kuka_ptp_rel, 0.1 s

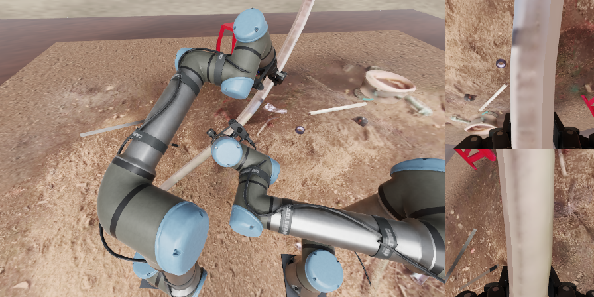R joints -13 -78 -109 -61 47 109, 412 78 437, 74 8 -67, -42 -72 -55, 40. L joints -112 -98 -62 -67 81 192, 566 -110 634, 55 -37 -75, 59 81 4, 43. Camera -97 43 994, 64 3 -76, 6 -100 1

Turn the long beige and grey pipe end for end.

R: PTP_REL {A1 0.23, A2 -0.23, A3 -0.30, A4 0.12, A5 -0.28, A6 1.06}
R: GRIP(0.1)
L: PTP_REL {A1 -0.25, A2 0.10, A3 -0.59, A4 0.02, A5 0.23, A6 0.34}
L: GRIP(2.1)
